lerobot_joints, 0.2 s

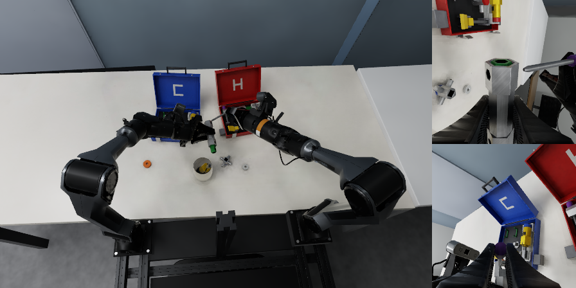R joints 30 81 -38 -32 -21 86, 332 -53 221, 70 62 -37, 9 -58 -81, 12. L joints -13 93 -53 -76 56 24, 292 23 158, 11 -90 -42, 6 -41 91, 24. Camera -153 26 922, 47 -3 -88, -5 -100 0
{"right_j1.pos": 29.6, "right_j2.pos": 81.2, "right_j3.pos": -37.9, "right_j4.pos": -32.4, "right_j5.pos": -20.8, "right_j6.pos": 86.2, "right_grip.pos": 12, "left_j1.pos": -12.8, "left_j2.pos": 93.3, "left_j3.pos": -52.9, "left_j4.pos": -75.9, "left_j5.pos": 55.5, "left_j6.pos": 23.6, "left_grip.pos": 24}

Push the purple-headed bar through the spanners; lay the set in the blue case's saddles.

{"right_j1.pos": 30.7, "right_j2.pos": 82.4, "right_j3.pos": -37.9, "right_j4.pos": -30.1, "right_j5.pos": -20.0, "right_j6.pos": 84.3, "right_grip.pos": 0, "left_j1.pos": -12.8, "left_j2.pos": 93.3, "left_j3.pos": -52.9, "left_j4.pos": -75.9, "left_j5.pos": 55.5, "left_j6.pos": 23.6, "left_grip.pos": 10}
